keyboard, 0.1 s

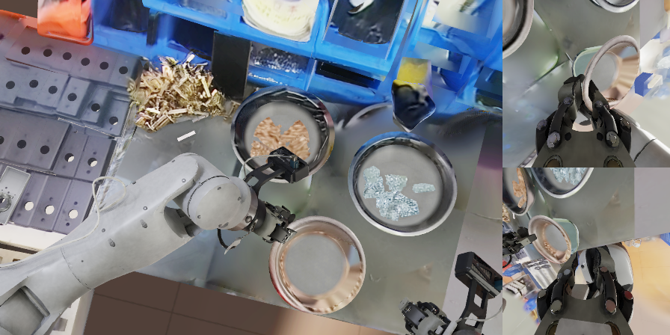R 255 866 41, -14 88 44, 77 38 -51, 29. L 64 921 175, 55 83 -8, 61 -47 -64, 6. Camera 1021, 0 95 30, 100 0 0

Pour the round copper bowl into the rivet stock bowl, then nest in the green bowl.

L> f7 k1 x6
